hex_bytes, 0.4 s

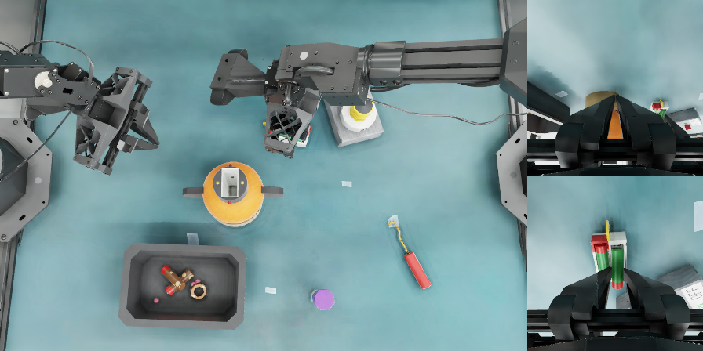R 69 748 245, 11 99 -4, 35 -1 94, 12. L -167 697 200, 43 89 -14, 37 -3 93, 0. Camera 781, 2 98 20, 100 -2 0

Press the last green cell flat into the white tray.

8008038007FE8008009937FE8038027EC80280DFFF
